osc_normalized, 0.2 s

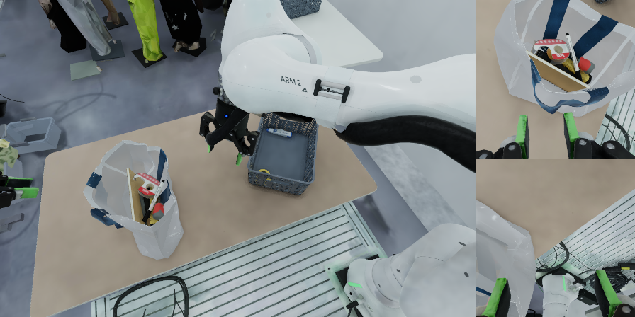R 430 -49 281, -16 25 -95, -71 -71 -7, 72. L 467 381 339, 17 -57 -81, -85 -51 17, 33. Camera 133 20 774, 48 -17 -86, -35 -94 -1

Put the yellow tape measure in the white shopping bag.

[0.021, -0.171, -0.049, 0.048, 0.042, -0.082, -0.90, 0.000, 0.000, 0.000, 0.000, 0.000, 0.000, 0.20]
